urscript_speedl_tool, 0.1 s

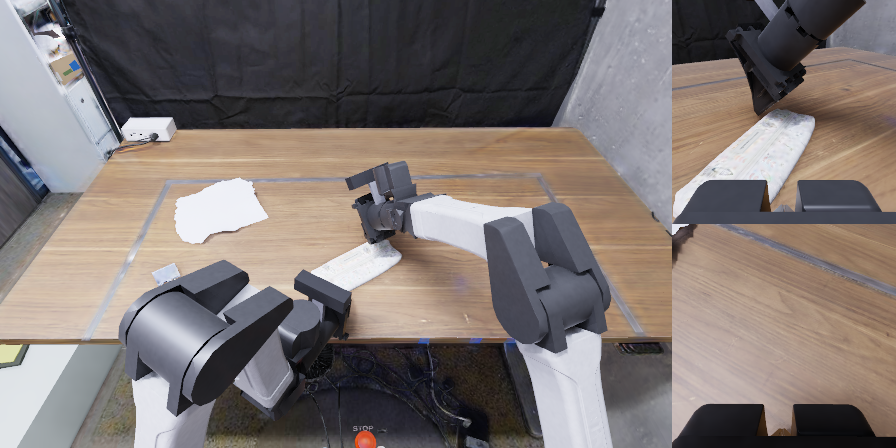R 68 614 548, -37 69 62, 86 -1 51, 0. L 18 623 383, 50 18 85, 86 -1 -50, 0. Camera 633, -1 72 69, 100 1 0

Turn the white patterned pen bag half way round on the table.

speedl(in_tool([-0.033, -0.003, 0.021, -0.06, -0.05, -0.02]), a=5) # right
rq_move(255) # right
speedl(in_tool([-0.022, 0.001, 0.021, 0.01, -0.10, 0.02]), a=5) # left
rq_move(248) # left
